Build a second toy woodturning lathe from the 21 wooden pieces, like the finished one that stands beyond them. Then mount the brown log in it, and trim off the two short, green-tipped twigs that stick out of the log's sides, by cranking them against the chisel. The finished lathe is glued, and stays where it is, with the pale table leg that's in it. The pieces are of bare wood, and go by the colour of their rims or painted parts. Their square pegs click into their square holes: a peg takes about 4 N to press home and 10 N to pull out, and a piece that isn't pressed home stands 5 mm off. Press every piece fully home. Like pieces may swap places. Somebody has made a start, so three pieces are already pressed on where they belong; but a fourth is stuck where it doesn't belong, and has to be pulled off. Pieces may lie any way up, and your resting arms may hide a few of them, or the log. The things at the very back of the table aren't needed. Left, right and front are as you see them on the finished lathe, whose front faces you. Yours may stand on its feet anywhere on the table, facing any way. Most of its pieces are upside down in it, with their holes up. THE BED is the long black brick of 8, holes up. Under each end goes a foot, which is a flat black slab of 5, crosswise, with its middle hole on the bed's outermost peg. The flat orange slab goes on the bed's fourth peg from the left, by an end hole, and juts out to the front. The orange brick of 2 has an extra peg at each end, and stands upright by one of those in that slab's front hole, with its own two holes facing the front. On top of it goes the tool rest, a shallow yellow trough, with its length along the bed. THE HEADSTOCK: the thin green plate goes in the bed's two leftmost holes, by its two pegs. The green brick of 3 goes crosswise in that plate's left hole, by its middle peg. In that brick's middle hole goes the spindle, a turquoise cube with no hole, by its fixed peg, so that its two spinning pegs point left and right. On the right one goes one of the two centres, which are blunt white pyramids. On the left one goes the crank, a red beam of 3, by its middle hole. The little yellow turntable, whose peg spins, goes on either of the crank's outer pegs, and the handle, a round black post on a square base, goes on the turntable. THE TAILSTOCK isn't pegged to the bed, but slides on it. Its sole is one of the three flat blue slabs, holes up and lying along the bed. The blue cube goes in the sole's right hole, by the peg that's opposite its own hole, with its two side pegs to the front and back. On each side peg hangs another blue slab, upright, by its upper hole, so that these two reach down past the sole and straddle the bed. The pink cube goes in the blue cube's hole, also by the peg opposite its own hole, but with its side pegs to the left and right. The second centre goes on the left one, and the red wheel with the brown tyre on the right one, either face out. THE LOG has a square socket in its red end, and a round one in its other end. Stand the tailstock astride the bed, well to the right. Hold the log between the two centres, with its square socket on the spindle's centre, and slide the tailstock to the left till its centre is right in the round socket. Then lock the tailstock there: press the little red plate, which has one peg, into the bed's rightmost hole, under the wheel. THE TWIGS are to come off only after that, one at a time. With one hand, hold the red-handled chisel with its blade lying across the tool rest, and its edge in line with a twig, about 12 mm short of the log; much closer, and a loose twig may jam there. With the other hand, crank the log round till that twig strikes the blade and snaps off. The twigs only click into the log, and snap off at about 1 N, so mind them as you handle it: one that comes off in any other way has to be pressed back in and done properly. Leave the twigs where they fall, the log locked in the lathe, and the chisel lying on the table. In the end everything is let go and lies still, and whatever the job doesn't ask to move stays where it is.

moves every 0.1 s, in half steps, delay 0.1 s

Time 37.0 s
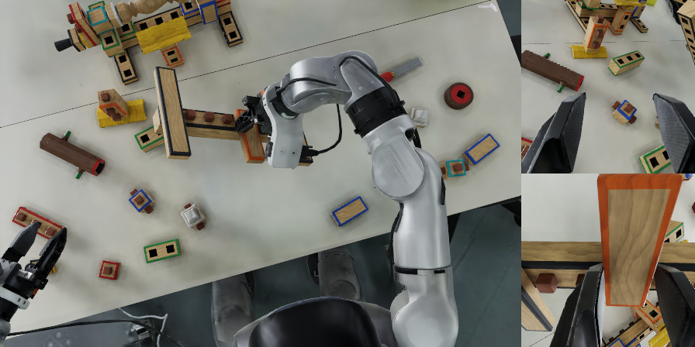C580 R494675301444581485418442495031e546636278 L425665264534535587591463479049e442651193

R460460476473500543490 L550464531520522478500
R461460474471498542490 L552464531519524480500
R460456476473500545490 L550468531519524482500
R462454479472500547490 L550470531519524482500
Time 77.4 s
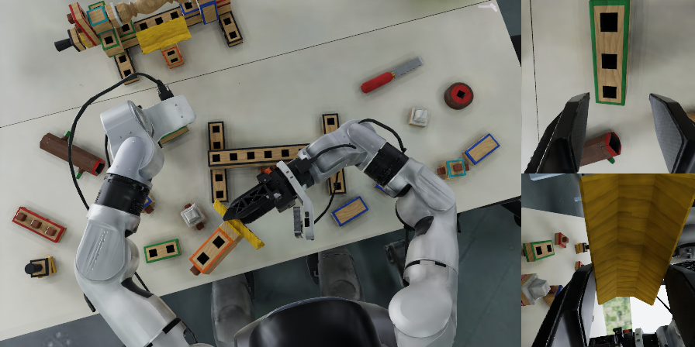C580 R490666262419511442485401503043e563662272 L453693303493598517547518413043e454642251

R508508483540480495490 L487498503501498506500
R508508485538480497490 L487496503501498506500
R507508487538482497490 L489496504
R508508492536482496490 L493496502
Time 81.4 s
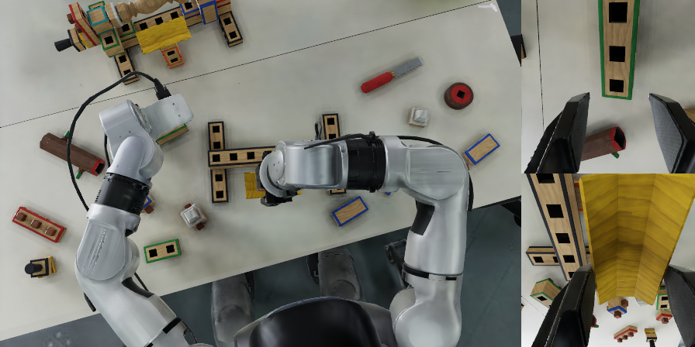C580 R503684280477597497509499400044e552627277 L451692304490598517546520414043e454642251

hold
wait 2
R498502500
R498506501502500500490
R498506501
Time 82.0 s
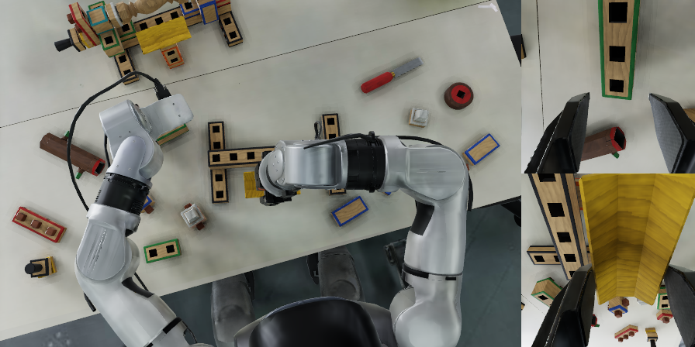C580 R503684281476597498509500400044e551628277 L451692304490598517546520414043e454642251

R500508500
R503508497
R503510497e500492498
R503510497e500490498
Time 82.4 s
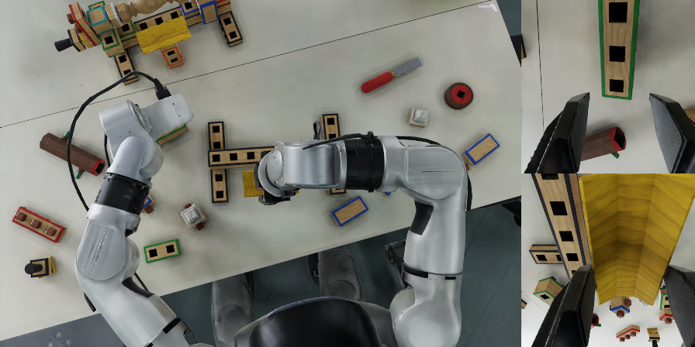C580 R502684281476597499509501400044e551627277 L451692304490598517546520414043e454642251

R502510499
R502508499
R502506499
R502506499
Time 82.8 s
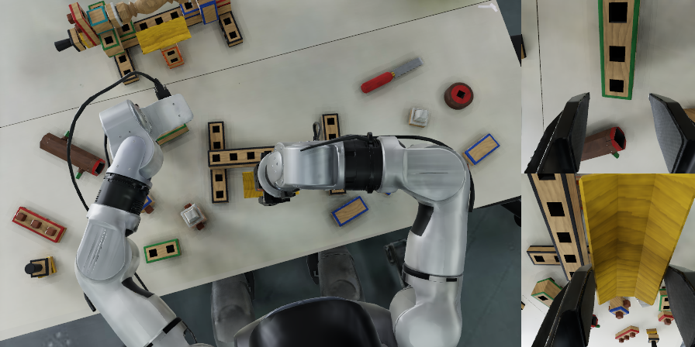C580 R502685281476597499508501400044e551626276 L451692304490598517546520414043e454642251

R502506499
R502506499
R502506499
R502506499
R502506499
R502506499
R502504499
R502504500496500499490
R504504501
R502502500
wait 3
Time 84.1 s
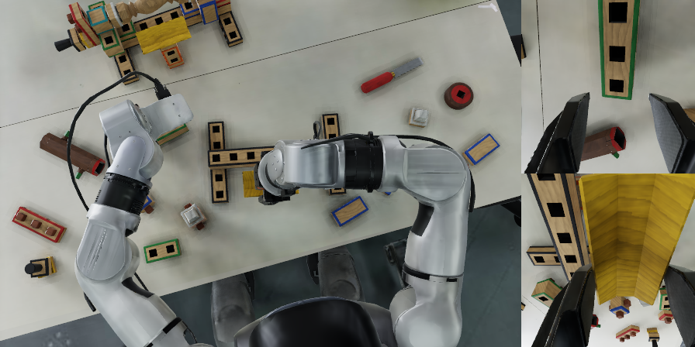C580 R502685281476597498508500400044e551626276 L451692304490598517546520414043e454642251

hold
hold
hold
R502500499
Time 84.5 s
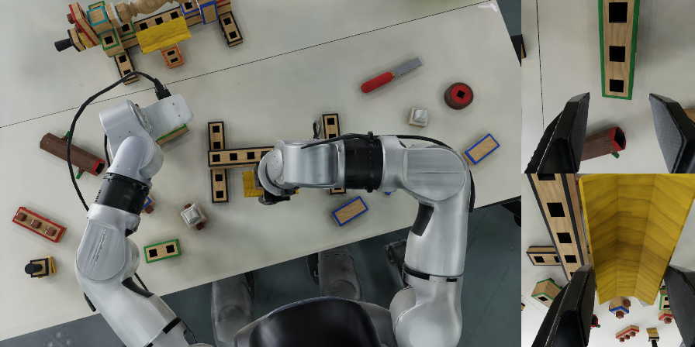C580 R502685281476597497508499400044e551626276 L451692304490598517546520414043e454642251

hold
hold
R503500497
hold
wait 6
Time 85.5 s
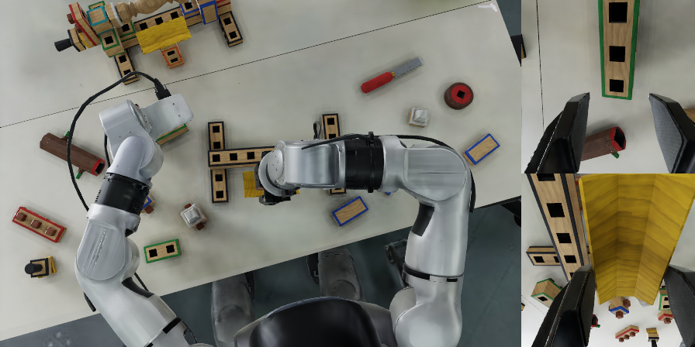C580 R503685281476597497509499400044e551626276 L451692304490598517546520414043e454642251

hold
R496498499
R498498500500502500490
hold
R496498499
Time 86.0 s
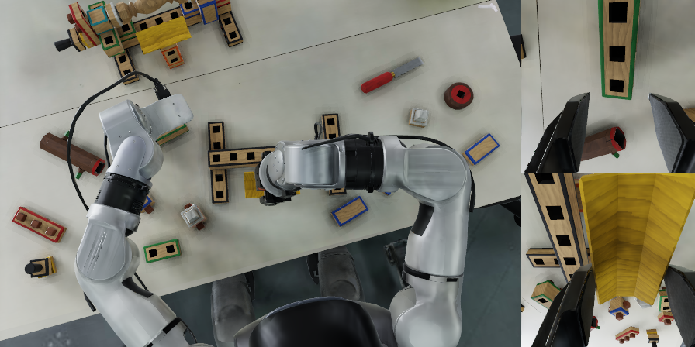C580 R503685281476597498508499400044e551626276 L451692304490598517546520414043e454642251

R496498499
hold
hold
hold
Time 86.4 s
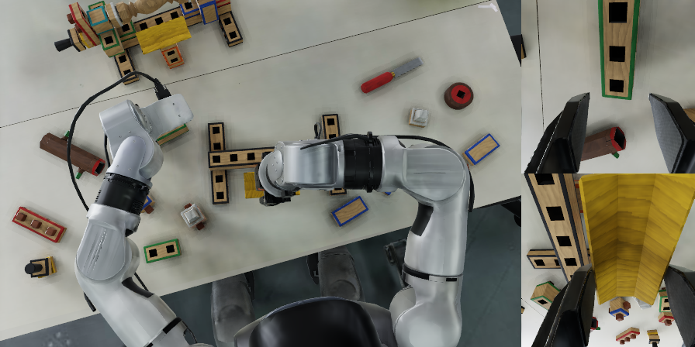C580 R503685280477597497508499400044e551626276 L451692304490598517546520414043e454642251

hold
R500494502
R500490500
R500492502
R500496502501498502490
hold
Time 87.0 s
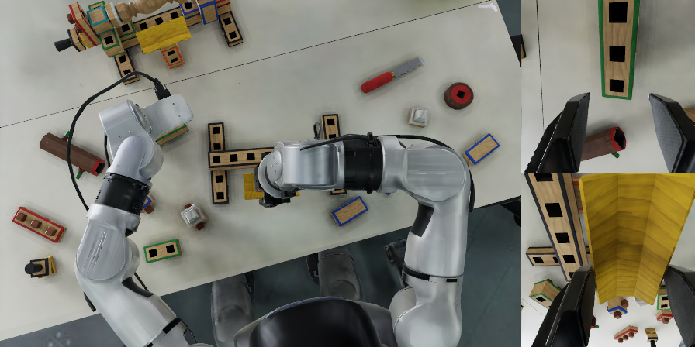C580 R503684280477597496508498400044e551626276 L451692304490598517546520414043e454642251

R499500504
R501500506
R500500508
R501500506
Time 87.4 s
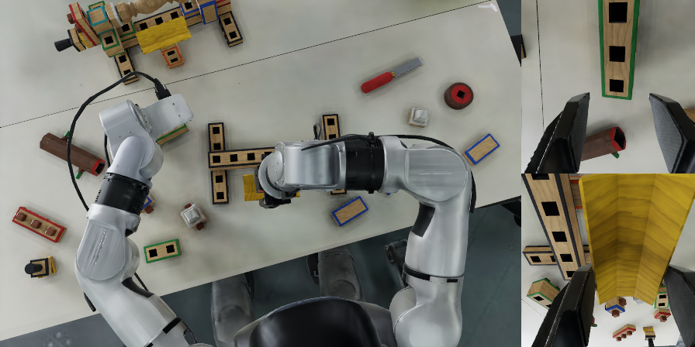C580 R503684280476597496509498400044e551626276 L451692304490598517546520414043e454642251

hold
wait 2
R502502500
R502504500502500500490
R502504500
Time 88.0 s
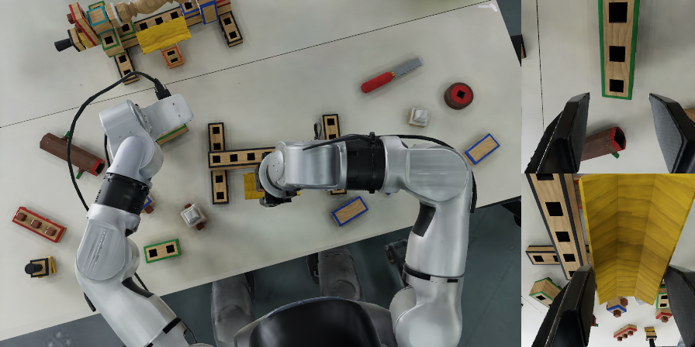C580 R503684280476597497509499400044e552626276 L451692304490598517546520414043e454642251

R500504500
R500504498
R500506498
R500506498
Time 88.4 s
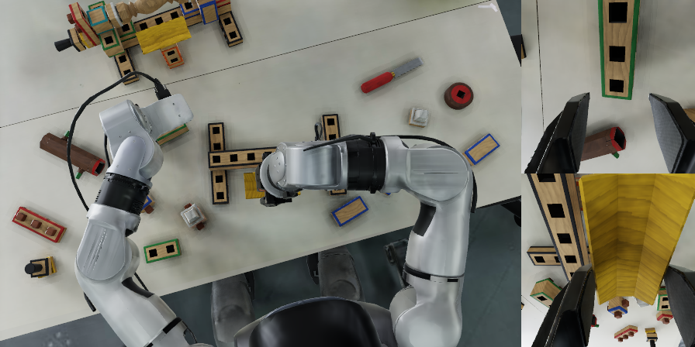C580 R503685280476597498509500400044e552626276 L451692304490598517546520414043e454642251

R500506498
R500506498
R500504498
hold
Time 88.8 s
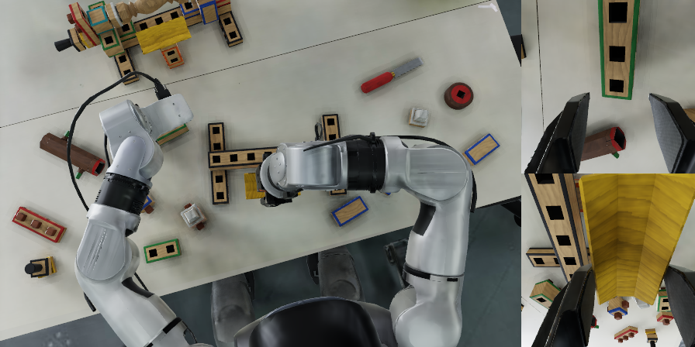C580 R503685280476597498509500400044e552627276 L451692304490598517546520414043e454642251

hold
R500506498
R500512498
R501514496499500498490
R501514496
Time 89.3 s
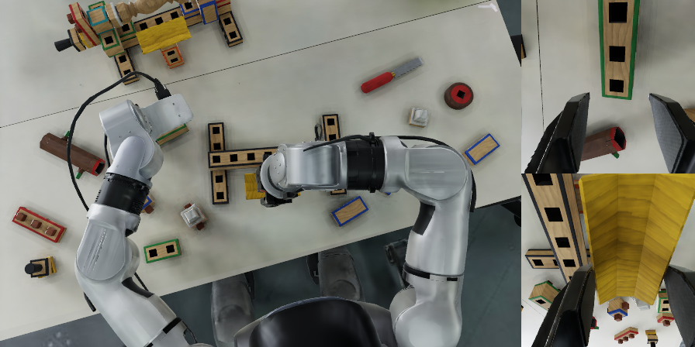C580 R503686280476597498509500400044e552628277 L451692304490598517546520414043e454642251

R501516496
R503518497
R503514497
R503510497
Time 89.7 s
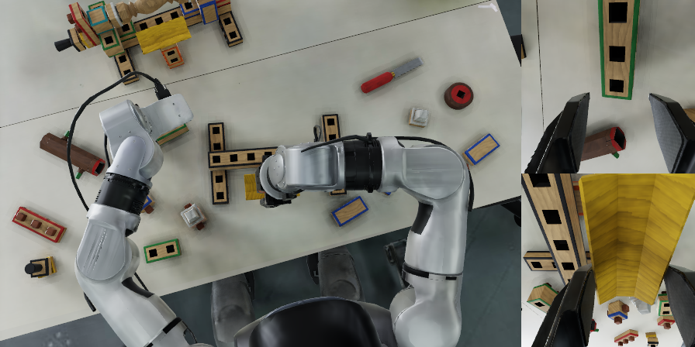C580 R503688280476597498509500400044e552628277 L451692304490598517546520414043e454642251

R503510497
R503510497
R503512495
R503512495
R503510497
R503510497
R505510497494498499490
R505510497494498501490
R504510499
R504510499
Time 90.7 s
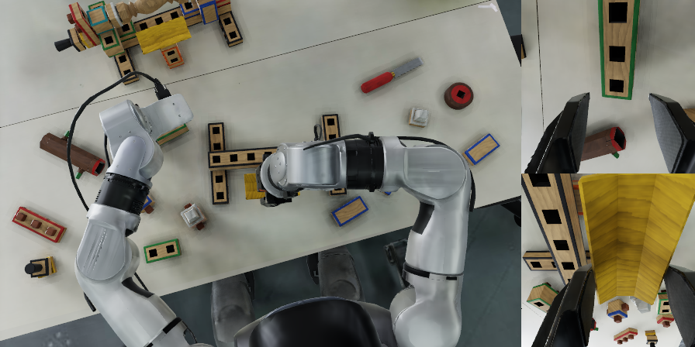C580 R503688280475597497509499400044e552628277 L451692304490598517546520414043e454642251

R504506499
R502502499
R502498500500500500490
R502494500
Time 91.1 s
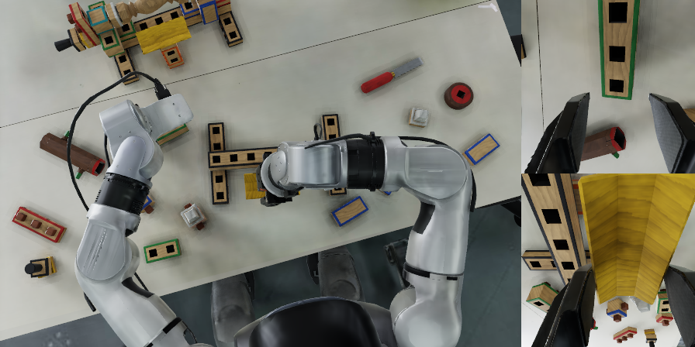C580 R503688280474597496509498400044e553628277 L451692304490598517546520414043e454642251

R502494500
R502496500
R502496500
hold
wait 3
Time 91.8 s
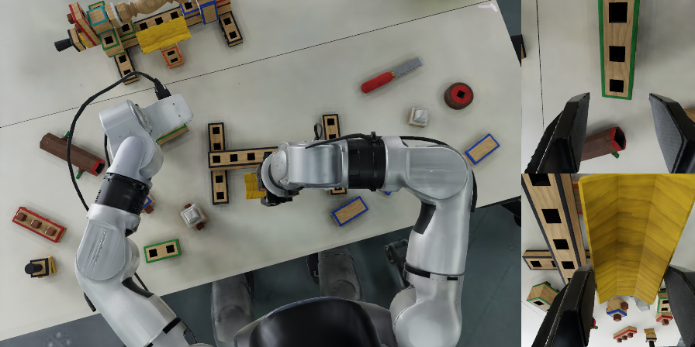C580 R503687280474597496509498400044e553628277 L451692304490598517546520414043e454642251

hold
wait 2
R498500500
R498502500
R498502500500500500522
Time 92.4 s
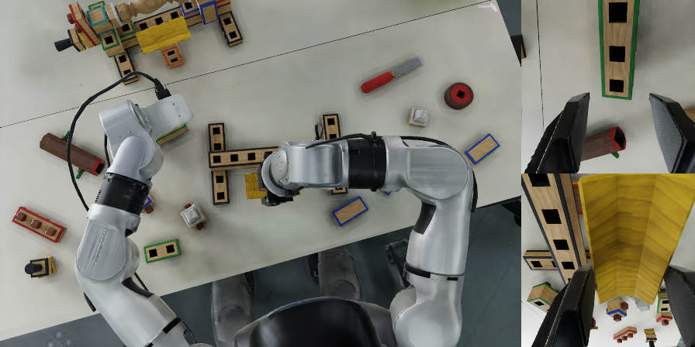C580 R503687280475597496509498400044e553628277 L451692304490598517546520414043e454642251

R498502500500500500522
R498502500500500502517
hold
hold
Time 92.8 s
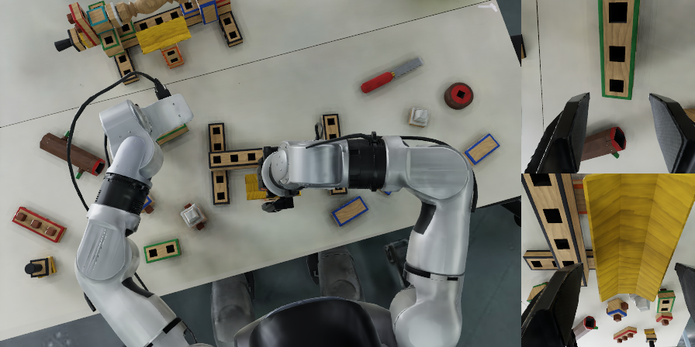C580 R503687280474597496509498400064e553628277 L451692304490598517546520414043e454642251

R498504500
hold
R502494499 L509480504500500498507
R504484499 L517458508499500498507
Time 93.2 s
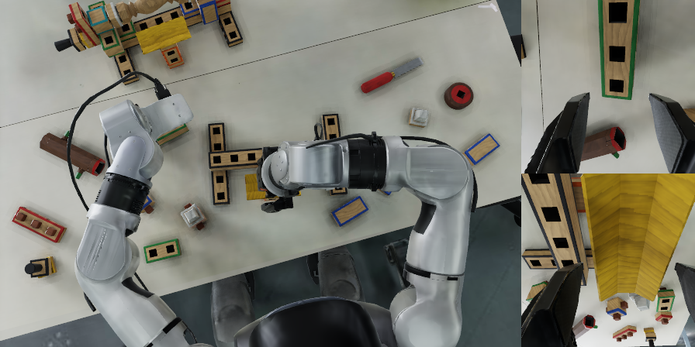C580 R503687280474596496509498400064e553628277 L451692304490598517546520414045e454641251

R506470499 L524440510497500495500
R505462497 L525434506495500495500
R505462495 L526430504496500493500
R503476495 L514456501
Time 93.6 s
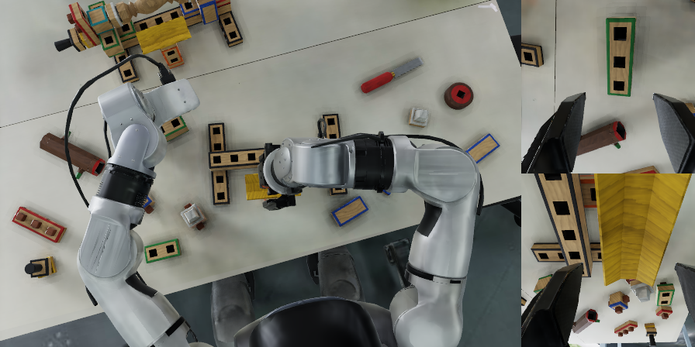C580 R504681281474596497510500400064e554625276 L457679306495598516546517413050e458635253

R503488497 L515458495495500495500
R502496499 L520446493494500492500
L527428492494502490500e524450502
L514456493495500495500e518462500
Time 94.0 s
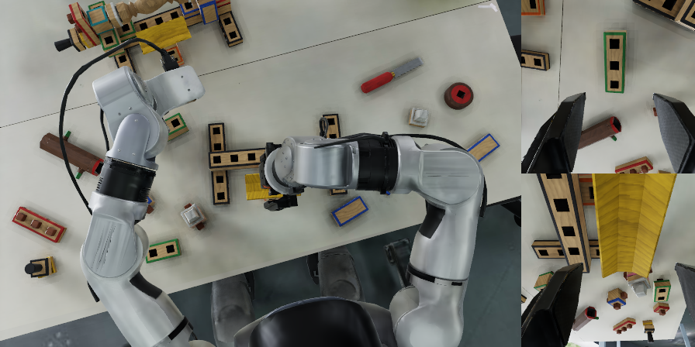C580 R504680280474597496510499400064e554624275 L461668306498599515546514412050e460630254

Re497488495 L517464481494500490500
Re497488495 L521458474493502488500
L528436470493502486500
R500504498 L516462477494500490500
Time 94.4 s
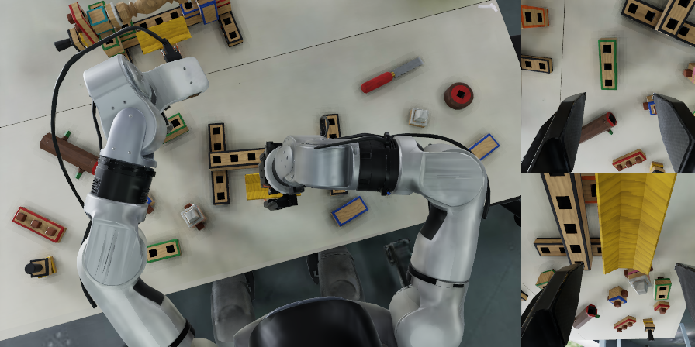C580 R504680281474596497510499400064e554622275 L465659304504599514545511411050e462623252

L507476463492500492500
L507476446492504492500
L513464435494506490500
L510490424491508494500
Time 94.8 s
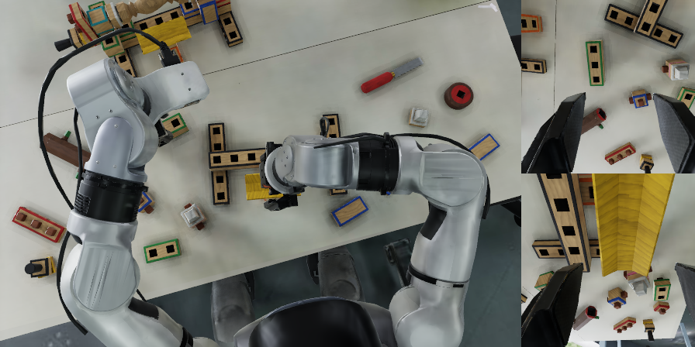C580 R504680280474596496509498400064e554623275 L468650296510599513543507410050e460614245

L503514418490508500500
L499528418491510502500
L495540425493510504500
L490550430492510506500e471498448
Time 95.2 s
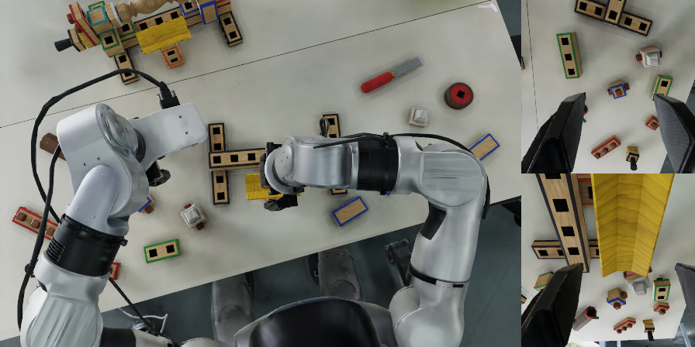C580 R504680280474596496509498400064e554622275 L467652281511599509538504407050e453611234

L489556434492510508500e477500451
L492544455491506504500
L489554458489506504500
L486556457493506504500
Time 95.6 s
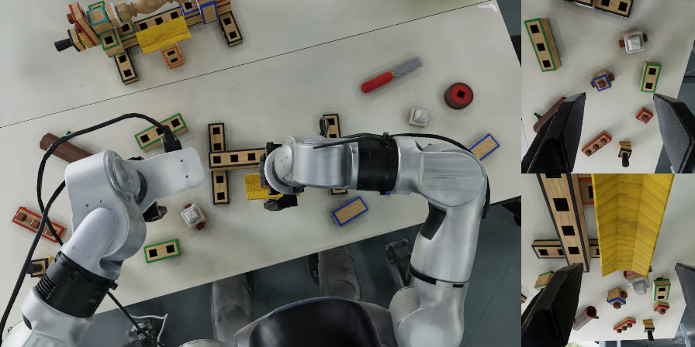C580 R504680280474596496509498400064e554622275 L465659272507600506533504406050e449613226

L482566446492508506500
L488546464495506505500
L485548470494504507500
L481560467494504507500
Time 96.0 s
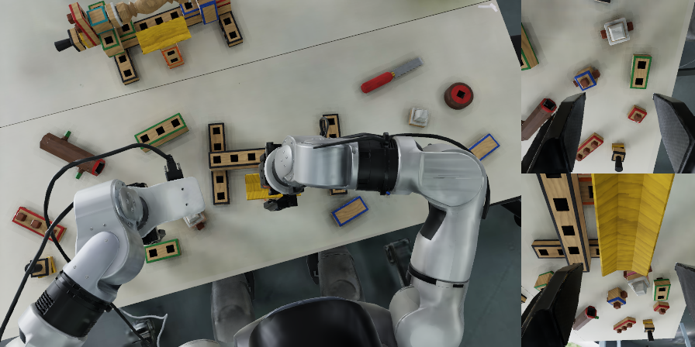C580 R504680280474596496509498400064e554622275 L464667265506600504529502404050e446616222

L477572458494504507500
L485550470495504505500
L484552472495504505500
L480562471495504505500
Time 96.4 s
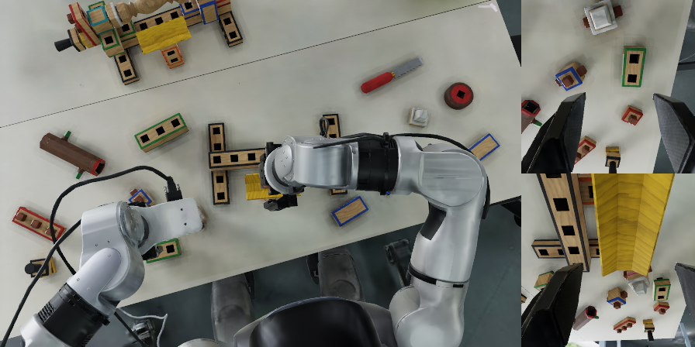C580 R504680280474596496509498400064e554622275 L461676260503600502527501404050e443620219

L480570464495504505500
L484552473497504503500
L488546481
L491544487496504501500
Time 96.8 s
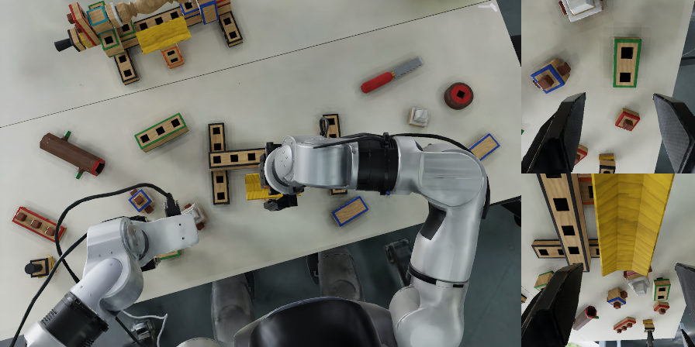C580 R504680280474596496509498400064e554622275 L458686255501600501526501403050e441624216

L493542486
L494536490
L494530490
L494526490
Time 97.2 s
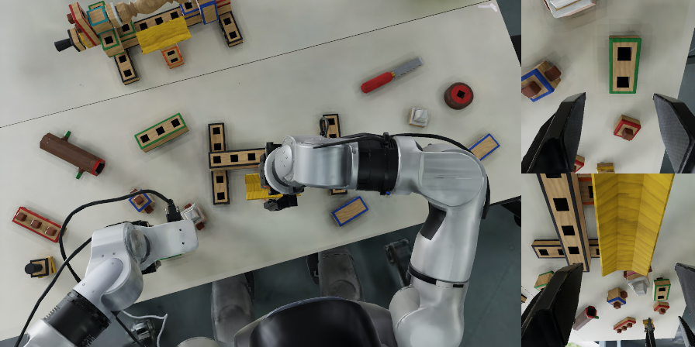C580 R504680280474596496509498400064e554622275 L457692254501600500524500403050e441625217

L496522491
L496522491
L496522491e495514503
L496522491e495514503
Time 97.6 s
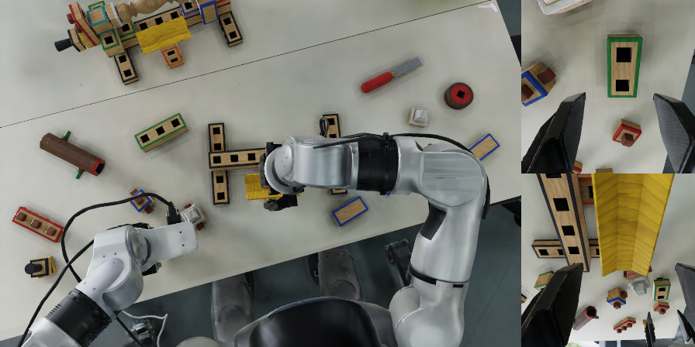C580 R504680280474596496509498400064e554622275 L457695253501600500524499403050e441626217

L496510501
L497502503
L499504498
L499504496
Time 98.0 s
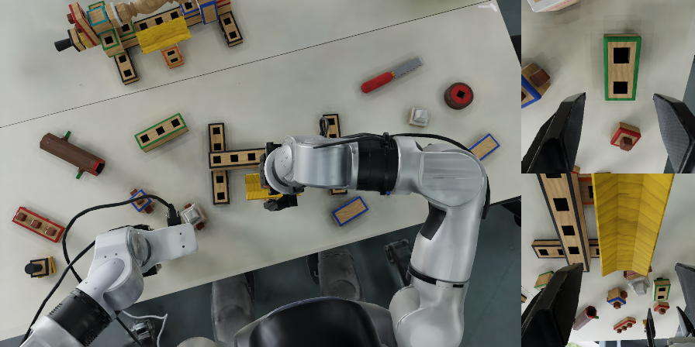C580 R504680280474596496509498400064e554622275 L456697253501600500524499403050e440627217

L499506496
L499506496
L499504496
hold
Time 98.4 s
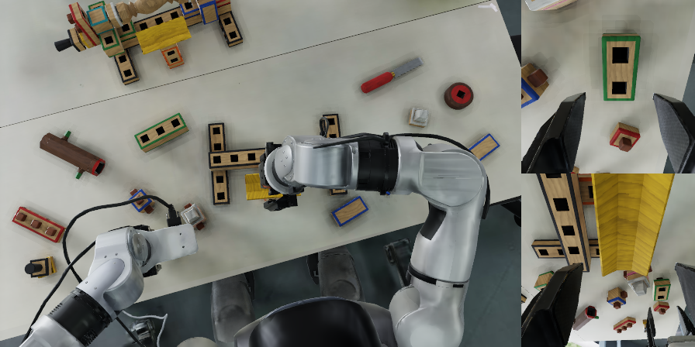C580 R504680280474596496509498400064e554622275 L456697252501600499524499403050e440627218

hold
L499510498
L500518500
L500522500
L502522499
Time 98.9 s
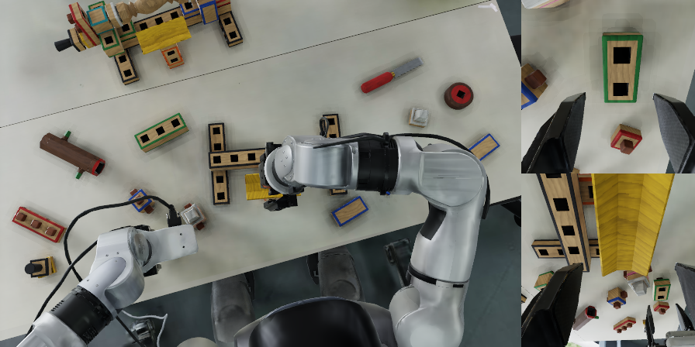C580 R504680280474596496509498400064e554622275 L456699253500600499523500403050e440627219

L503524497
L503524497
L501516496
L500514498
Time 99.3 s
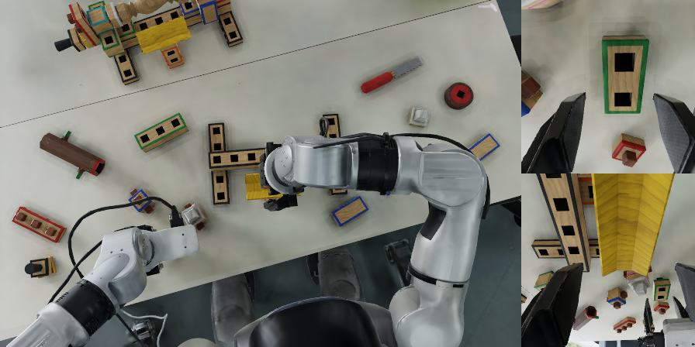C580 R504680280474596496509498400064e554622275 L456703252500600499523500403050e440628222

L502514499
L503516497
L501516496
L501516496
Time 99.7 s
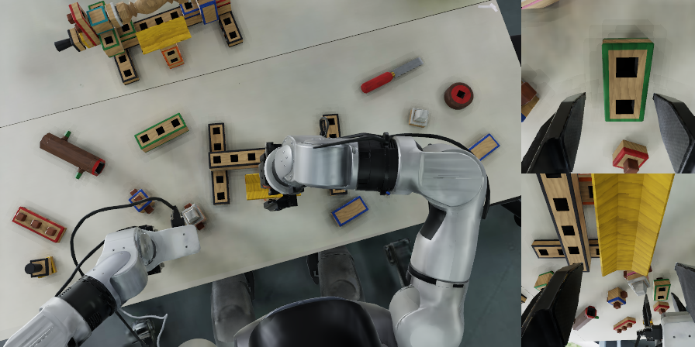C580 R504680280474596496509498400064e554622275 L456706253500600500523500403050e440629223

L501514496
L503510497
L503506497498498500460
L503504495498498500460
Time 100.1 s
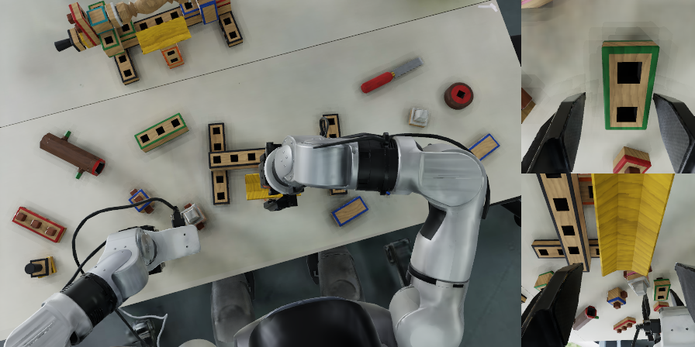C580 R504680280474596496509498400064e554622275 L456707253500600500523500403043e440629224

L501502496500498500464
L501502496500498500470
L501500496500498500470
L501500496498498500470
